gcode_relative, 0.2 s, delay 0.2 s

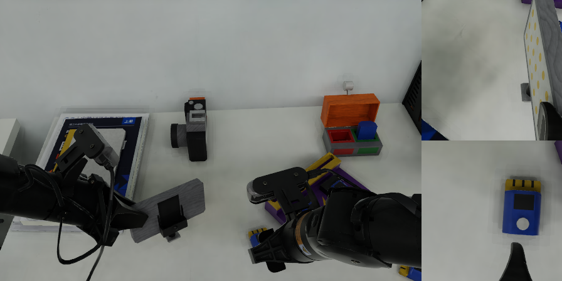R 258 -64 66, 37 14 -92, 31 -95 -2, 52. L 275 158 134, 22 -64 -73, -80 -55 24, 14. Camera 6 29 581, 67 3 -74, 0 -100 -4

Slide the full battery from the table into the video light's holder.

T1 G91 G1 X-2.0 Y4.1 Z-1.5 A0.4 B-0.2 C-0.9 S52.8
T2 G91 G1 X0.0 Y0.0 Z0.0 A0.0 B0.0 C0.0 S0.0
